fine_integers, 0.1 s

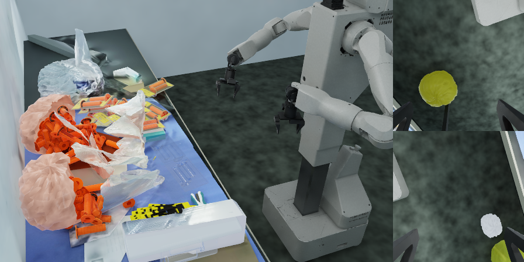R 446 -341 191, 28 29 -92, 93 -33 18, 89. L 342 160 237, 1 4 -100, -94 34 0, 89. Base. Head 0 44. Camera 1279 1497 1316, -28 -78 -56, -94 33 0
44593,-34083,19077,-24282,-17771,-6172,8924,34151,16025,23671,-17849,25475,329,8894,0,0,0,0,7736

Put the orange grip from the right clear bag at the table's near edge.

44592,-34082,19076,-24275,-17795,-6160,8914,34133,16011,23656,-17846,25479,332,8894,1017,88,0,0,7736
